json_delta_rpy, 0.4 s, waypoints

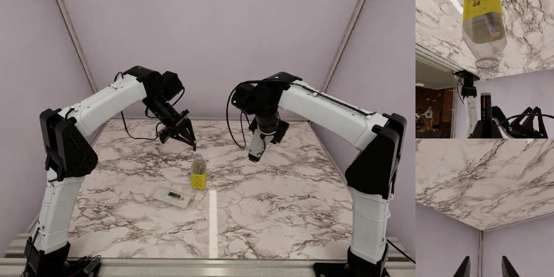R 343 -207 220, 42 -35 -84, 63 78 -2, 30. L 306 53 227, -26 -65 -71, 92 -39 2, 9. Camera -160 8 636, 76 -1 -65, 0 -100 2

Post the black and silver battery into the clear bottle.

{"right": {"position": {"x": -0.3, "y": -0.2, "z": 1.3}, "rotation": {"roll": 0.1, "pitch": -0.2, "yaw": 0.0}}, "left": {"position": {"x": 1.0, "y": -11.3, "z": -10.0}, "rotation": {"roll": -1.2, "pitch": 2.8, "yaw": 0.1}, "grip": 0.00}}
